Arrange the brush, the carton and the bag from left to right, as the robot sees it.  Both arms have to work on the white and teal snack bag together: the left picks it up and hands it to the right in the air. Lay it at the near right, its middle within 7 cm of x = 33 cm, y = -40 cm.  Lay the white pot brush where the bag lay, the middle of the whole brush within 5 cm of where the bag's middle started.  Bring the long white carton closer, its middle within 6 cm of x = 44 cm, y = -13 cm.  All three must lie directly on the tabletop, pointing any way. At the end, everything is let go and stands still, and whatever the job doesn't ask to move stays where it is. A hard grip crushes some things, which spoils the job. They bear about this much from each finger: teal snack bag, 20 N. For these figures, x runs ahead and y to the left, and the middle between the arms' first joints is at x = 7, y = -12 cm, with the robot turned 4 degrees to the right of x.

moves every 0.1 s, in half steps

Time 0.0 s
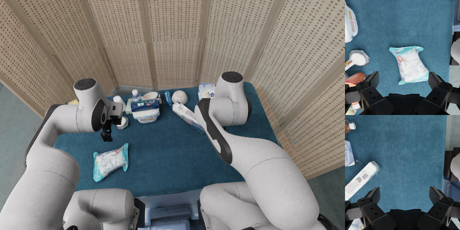C558 R544698355500600495508495400085e552610241 L421698351498600496504497400085e427610235

R472510501500496504485 L485512492496494496481
R443518504501490508485 L470526485495490493481
R423526506501488510488 L460534479493488489484
R451518505499492506500 L475522489497492494493
R455516503499494506500 L479518492497492494500
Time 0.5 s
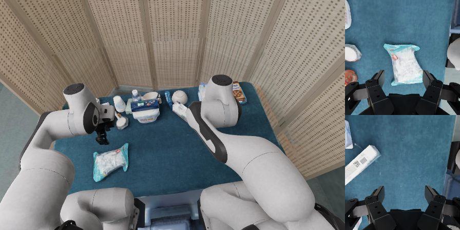C558 R532702356495600495515496401070e553609244 L414703347504600493512492401066e427610236

R443516506501492508500 L475524489495490493500
R423524506501488510500 L466532484493488489500
R449520504499492508500 L477522491497494494500
R455518505499492508500 L481516492497492494500
R445516504501490510500 L477522487495490493500
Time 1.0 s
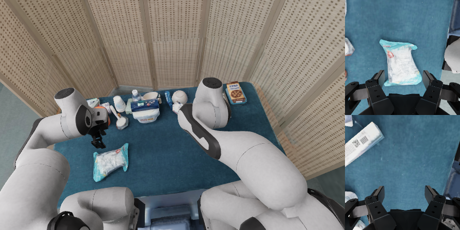C558 R517706357488599495524498403070e554607249 L408709343511599489521487403066e426609239

R425522504501490510500 L466530484493488489500
R449518504499494506500 L477520491495492493500
R455516505499492506500 L483516494495492493500
R445516506501490508500 L481518492495490493500
R425524504503488510500 L470526485493488489500
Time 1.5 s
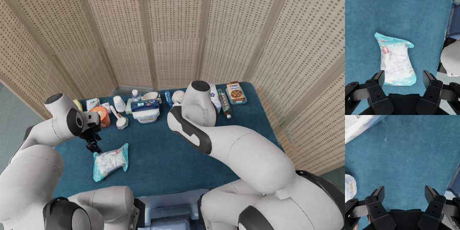C558 R504710357482598495531500405070e554605256 L402714340519597485528481406066e425607244

R449520504501492506500 L479516492497492494500
R455514505501492508500 L481514494497492494500
R445514506501490510500 L479518492495488491500
R427522504503488510500 L470526485491486489500
R427528506503486508500 L469526489493488489500
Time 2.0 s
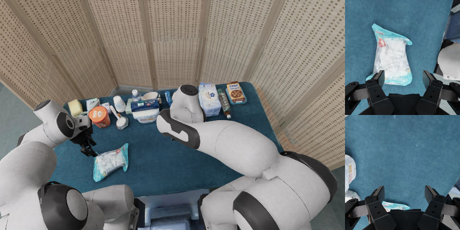C558 R487716358475597495541506409070e551603267 L395720336529594483537473411066e423605251

R431522506503486510500 L475520491493486489500
R441518506501488510500 L477520489493488489500
R439520505503488512500 L473522487493488489500
R435520505505486513500 L473522489491486489500
R445518504503490510500 L477518491493488489500
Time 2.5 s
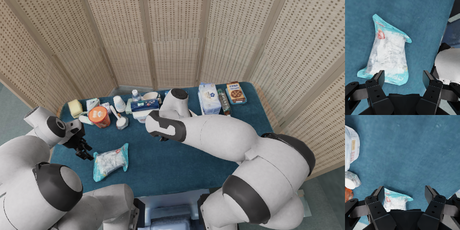C558 R472721359467594494550512414070e546602276 L389725333538590481545464418066e420603260

R445518504503488508500 L477518491493488489500
R439518507505484511500 L477518489493484487500
R449516504505490509500 L479516490493488491500
R451518505505490511500 L477518491493488489500
R449516504507484513500 L479518494491484487500
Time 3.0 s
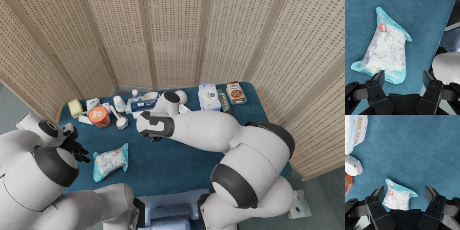C558 R458725360459591494559521422070e539604285 L383730330550585481551454427066e415603271

R431520504506482515500 L469524487490480485500
R431526506507482513500 L467524486490480485500
R439522505509482513500 L475518491492482485500
R443516504508484515500 L473520491492482485500
R445516504511484513500 L475520489490480485500
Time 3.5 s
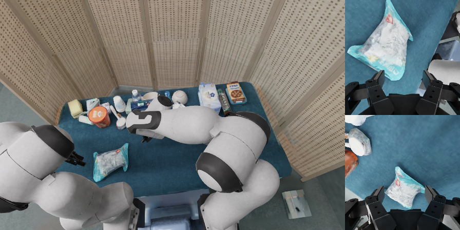C558 R442730361450586493568534435070e531607294 L376736327564576485557441443066e407606286

R447518504511482513500 L477520491490480485500
R449516504511482513500 L477518493492482485500
R451516505511484513500 L477518493492482485500
R457516505511484513500 L481518492490480483500
R457516503511484513500 L483520494490480485500
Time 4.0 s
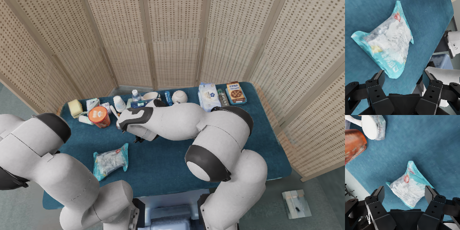C558 R431734361443582493573546449070e525610300 L371740324574566490557430458066e399611298

R461516506513484513500 L484522496490480485500
R461516504513484511500 L486520498492480485500
R466518500513484511500 L490520497492480485500
R468518502513484511500 L490522497490480485500
R472520503513486511500 L494520499490480485500
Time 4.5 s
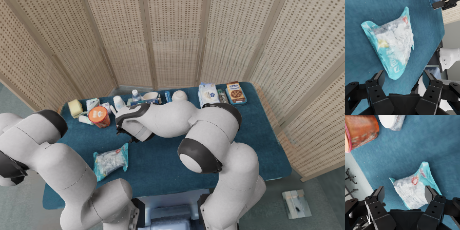C558 R422738362435576492574560468070e520615307 L368746322584554501553418477066e389620307

R472520503513486511500 L492522501492482485500
R474520501515484512500 L496520502492480485500
R476518501515484512500 L500518504490480485500
R480520502515486512500 L502518504490480485500
R480518500515488510500 L503518506491482487500
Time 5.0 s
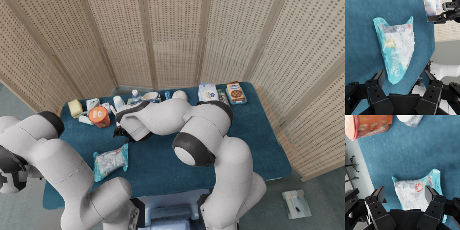C558 R416743362429570492571570487070e517619312 L368751323589543512544410494066e382628311

R488512501509492507500 L502512504495488491500
R490510501508492505500 L502508504495490491500
R490510501509492507500 L501506506493488491500
R490514499509492507500 L504512504495486489500
R490516499509490507500 L504514500495486489500
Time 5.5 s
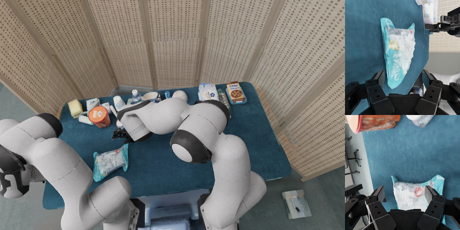C558 R414746361426567492567574499070e515621315 L369754323591537520537407503066e378632313

R490512501511490507500 L502510504493486489500
R490510501511490509500 L500510504493488491500
R494508499506496505500 L500506504497494494500
R496502500
R498498502
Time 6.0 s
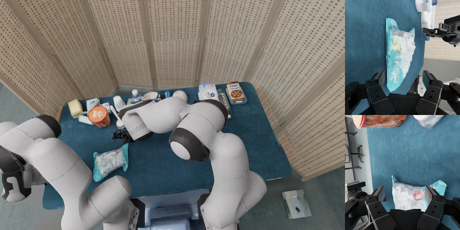C558 R413748362424565492564576507070e514623317 L369755323591533525531405509066e375635313

hold
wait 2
R498520500 L507502507
R496534502 L511504509
R494542503 L513504511
R493530505 L509504507
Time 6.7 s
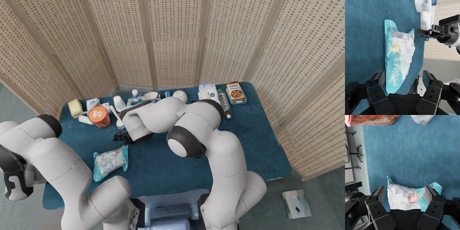C558 R412753361424565492564576506070e513626320 L371756325591532525531405509066e375635314

R495518506 L507502507
R498516502 L507502507
R498518502 L507502507
R500520502 L507502507
R500522500 L507502507
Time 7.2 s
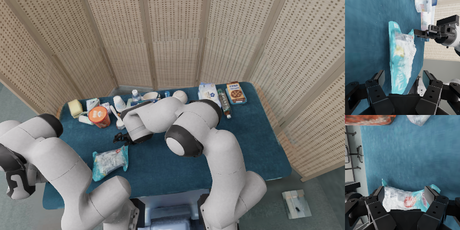C558 R412757362424565493564576506070e511629322 L373757326591532525531405509066e376635314

R500522500 L507502507500500504500
R500518500 L506502505
R500510500 L504500502
hold
hold
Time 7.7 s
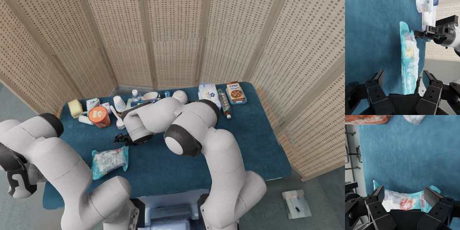C558 R412759362424565493564576506070e511630323 L373757327591533525532406509066e377634314

hold
hold
hold
L523496507500502496500
L545492513501502492500
L560494519501502492500
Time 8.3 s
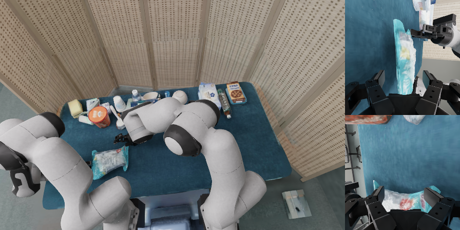C558 R412760362424565493564576506070e510630323 L380756329592530524529405508066e379633315

L559496517500500496500
L553498514500500498484
L549498511500500500484
L541502513500500500487
L535500512
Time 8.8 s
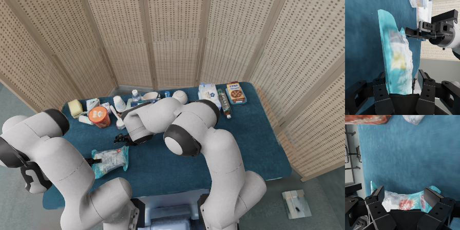C558 R412760362424565493564576507070e510630322 L392756332593528524527404508050e383630315

L519500506500500500480
L506500501500500502480
R512472501498498502500 L502498500500500500483
R528446503498498504500 L502498500500500498492
R530446503
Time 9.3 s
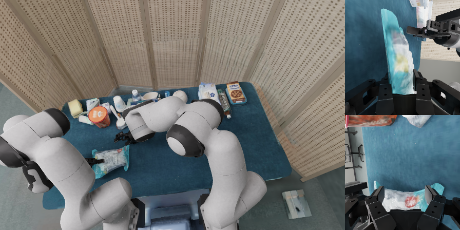C558 R415754363423563492563577506070e513627321 L394755333593529524528404508030e384629315

R540454500499500510500
R545464497498500516500
R542472503498500514500
R546468501498500516500
R540470488498498520500
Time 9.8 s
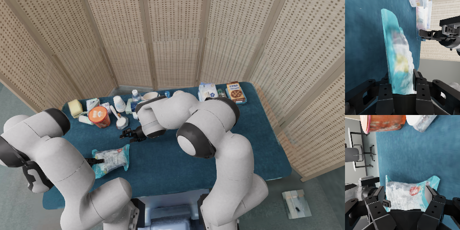C558 R424745362416553491553585505070e522620318 L394755333593528524527404508030e384629315

R552468482497500526508 L500488500
R556470482497500528508 L500474500500502498500
R540478470497500528506 L502460500501504492500
R532484465497500528500 L506456501503506488500
R532484465499500528500 L508458501504508486500
